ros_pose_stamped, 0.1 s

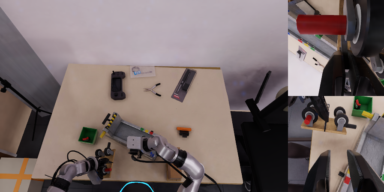R 251 52 254, -5 72 -69, 100 6 -1, 23. L 217 177 148, 36 -48 -80, -6 84 -54, 8. Camera 67 -24 1099, 48 3 -88, 5 -100 -1
right_pose: {position: {x: 0.2514, y: 0.0520, z: 0.2538}, orientation: {x: -0.634, y: -0.667, z: -0.264, w: 0.288}}
right_gripper: {position: 0.0226}
left_pose: {position: {x: 0.2166, y: 0.1767, z: 0.1485}, orientation: {x: -0.081, y: 0.945, z: -0.271, w: 0.167}}
left_gripper: {position: 0.0079}

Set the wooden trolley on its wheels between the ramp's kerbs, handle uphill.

right_pose: {position: {x: 0.2511, y: 0.0518, z: 0.2538}, orientation: {x: -0.634, y: -0.667, z: -0.264, w: 0.288}}
right_gripper: {position: 0.0217}
left_pose: {position: {x: 0.2171, y: 0.1663, z: 0.1696}, orientation: {x: -0.140, y: 0.915, z: -0.353, w: 0.135}}
left_gripper: {position: 0.0000}
